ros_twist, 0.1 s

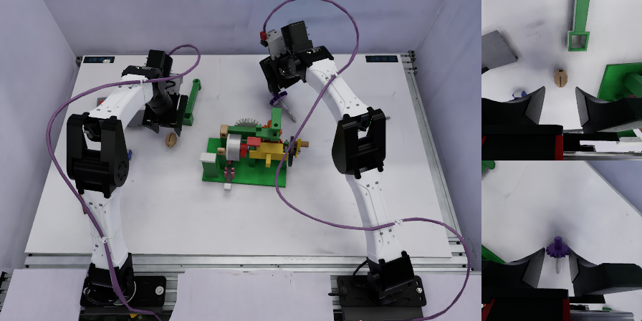R 587 -83 88, 53 37 -77, 58 -82 0, 48. L 442 235 64, 25 -4 -97, -16 -99 0, 61. Camera -155 3 955, 48 2 -88, 0 -100 -2

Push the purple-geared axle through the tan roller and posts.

right_twist: {linear: {x: 0.008, y: 0.000, z: 0.000}, angular: {x: 0.00, y: 0.00, z: 0.00}}
right_gripper: {position: 0.048}
left_twist: {linear: {x: -0.003, y: 0.002, z: -0.014}, angular: {x: 0.00, y: 0.02, z: 0.00}}
left_gripper: {position: 0.062}
